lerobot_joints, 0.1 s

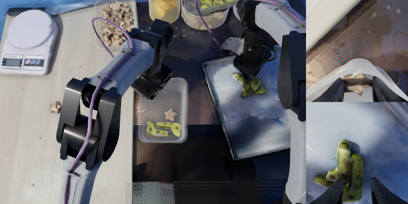R joints -1 135 104 -69 3 -45, 405 -268 31, -17 -4 -98, 68 -73 -9, 30. L joints -31 141 113 -62 0 -72, 403 12 22, 0 0 -100, 66 -75 0, 31. Camera -1 8 860, 41 1 -91, -14 -99 -8
{"right_j1.pos": -1.3, "right_j2.pos": 134.7, "right_j3.pos": 103.7, "right_j4.pos": -68.7, "right_j5.pos": 2.8, "right_j6.pos": -44.8, "right_grip.pos": 34, "left_j1.pos": -30.5, "left_j2.pos": 141.0, "left_j3.pos": 113.1, "left_j4.pos": -62.4, "left_j5.pos": 0.0, "left_j6.pos": -72.1, "left_grip.pos": 34}

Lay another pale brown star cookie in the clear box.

{"right_j1.pos": -1.3, "right_j2.pos": 135.7, "right_j3.pos": 103.7, "right_j4.pos": -68.6, "right_j5.pos": 2.8, "right_j6.pos": -44.9, "right_grip.pos": 34, "left_j1.pos": -30.8, "left_j2.pos": 141.5, "left_j3.pos": 111.9, "left_j4.pos": -61.8, "left_j5.pos": 0.0, "left_j6.pos": -72.4, "left_grip.pos": 32}
